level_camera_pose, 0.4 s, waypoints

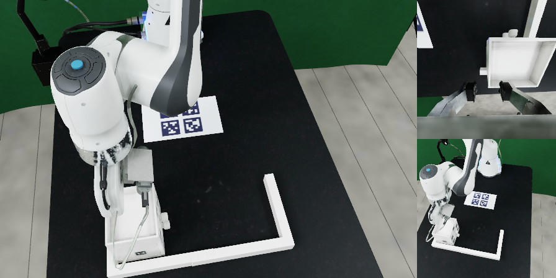R -172 612 322, -3 100 -2, 16 -1 -99, 35. Camera 776, 0 83 55, 100 0 0
R457653330497600498516499401035

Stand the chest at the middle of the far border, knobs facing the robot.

R461653330500600500516500401036
